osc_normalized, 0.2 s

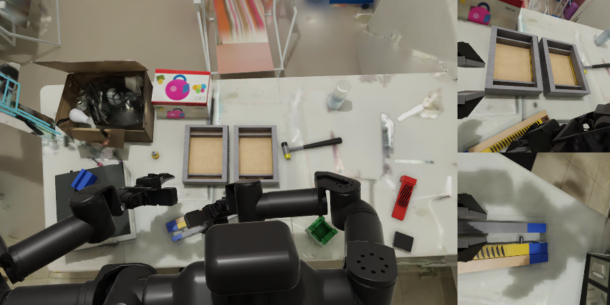R 216 125 39, -17 46 -87, 94 35 0, 24. L 326 216 204, 40 -46 -79, -90 -4 -43, 30. Camera 36 23 1308, 33 0 -94, -3 -100 -1

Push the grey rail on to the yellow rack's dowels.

[0.001, -0.002, -0.033, 0.000, 0.000, 0.000, 0.57, 0.000, 0.000, 0.000, 0.000, 0.000, 0.000, 0.43]
